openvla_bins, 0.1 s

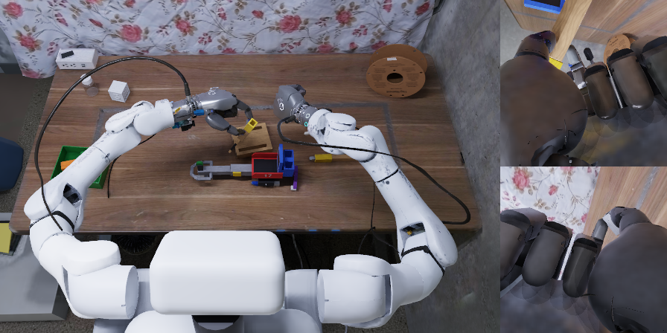R 130 -187 1261, 36 -36 86, 80 59 -9, 8, tips -48 -155 230, -47 -171 231, -23 -145 131, -4 -146 130, 13 -153 123. L -11 -108 1223, 57 61 54, 54 -78 31, 14, tips -56 160 215, -58 184 215, -29 158 121, -10 158 117, 5 162 110. Camera 1252, 0 -50 -87

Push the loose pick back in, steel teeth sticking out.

123 121 124 133 130 124 0 128 128 128 128 128 128 128 128 128 128 128 128 128 128 128 129 126 130 121 126 126 0 128 128 128 128 128 128 128 128 128 128 128 128 128 128 128
